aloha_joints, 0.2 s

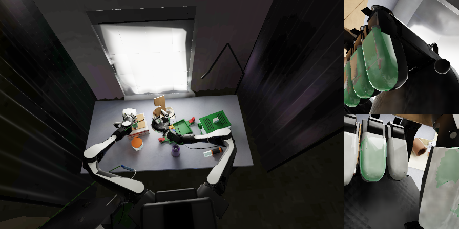R joints -30 -88 65 55 29 93, 523 52 232, 95 -31 0, -27 -83 49, 7, tips 47 88 66, 47 55 69, 23 73 8, 36 71 -7, 49 71 -22. L joints 25 -58 70 72 30 -26, 518 254 108, 3 -38 -92, 99 16 -3, 47, tips 26 -109 77, 27 -35 81, 18 -73 13, 35 -70 1, 50 -70 -13. Camera -133 8 1280, 51 -2 -86, -9 -100 -2
[0.436, -1.012, 1.216, 1.261, 0.525, -0.452, 0.49, 0.026, -0.109, 0.077, 0.027, -0.035, 0.081, 0.018, -0.073, 0.013, 0.035, -0.070, 0.001, 0.050, -0.070, -0.013, -0.524, -1.541, 1.136, 0.967, 0.500, 1.616, 0.07, 0.047, 0.088, 0.066, 0.047, 0.055, 0.069, 0.023, 0.073, 0.008, 0.036, 0.071, -0.007, 0.049, 0.071, -0.022]

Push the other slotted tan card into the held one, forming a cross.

[0.395, -1.021, 1.200, 1.237, 0.558, -0.427, 0.46, 0.026, -0.110, 0.077, 0.027, -0.035, 0.081, 0.018, -0.073, 0.013, 0.035, -0.070, 0.001, 0.050, -0.070, -0.013, -0.524, -1.559, 1.121, 0.998, 0.552, 1.642, 0.00, 0.047, 0.088, 0.066, 0.047, 0.055, 0.069, 0.023, 0.073, 0.008, 0.036, 0.071, -0.007, 0.049, 0.071, -0.022]
